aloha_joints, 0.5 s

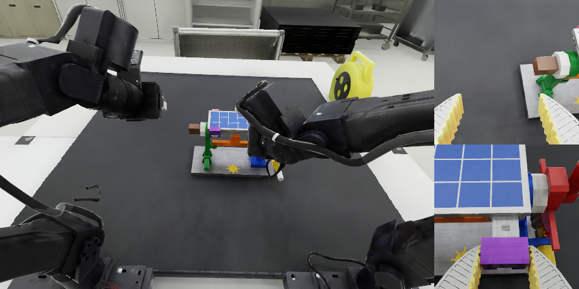R joints 54 74 41 -17 39 38, 279 -80 172, 81 0 -59, 0 -100 0, 27. L joints -21 50 46 -36 -10 -15, 274 183 251, 76 -14 -63, -10 -99 10, 49. Camera -155 38 522, 76 -1 -65, 2 -100 4
[-0.361, 0.880, 0.798, -0.622, -0.176, -0.269, 0.56, 0.935, 1.293, 0.708, -0.301, 0.687, 0.665, 0.31]

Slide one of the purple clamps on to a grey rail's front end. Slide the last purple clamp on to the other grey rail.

[-0.361, 0.880, 0.798, -0.622, -0.176, -0.269, 0.57, 0.930, 1.303, 0.706, -0.296, 0.681, 0.649, 0.00]
